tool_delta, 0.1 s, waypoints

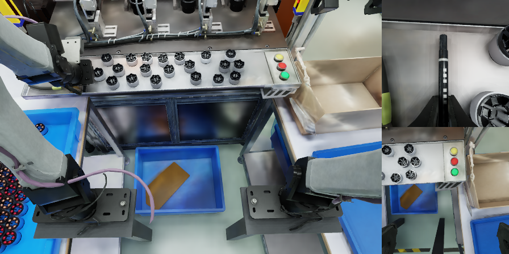R 266 247 374, -2 89 46, 100 1 2, 90. L -322 541 480, -6 78 63, 99 -1 11, 8. Camera 557, 1 88 48, 100 -1 0

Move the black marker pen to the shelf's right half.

L525500469501500499492
